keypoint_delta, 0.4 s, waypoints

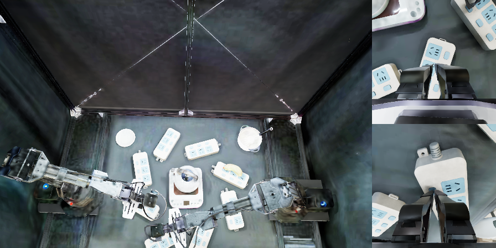R -39 1201 72, -34 94 -9, 20 -2 -98, 0. L -154 1142 177, 33 94 -7, -19 -1 -98, 0. Camera 1247, 2 90 44, 100 -2 0

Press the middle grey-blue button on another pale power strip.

R462499483484492493485492493 L500500500
